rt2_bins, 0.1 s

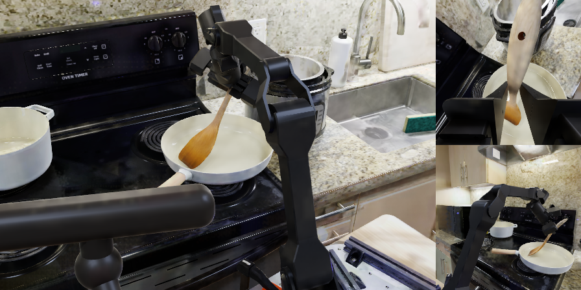R 501 -104 247, 52 -38 -76, -81 -51 -30, 15. Camera -427 386 741, 76 -37 -53, -44 -90 0

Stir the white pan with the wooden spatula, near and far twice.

0 139 126 129 126 128 137 255
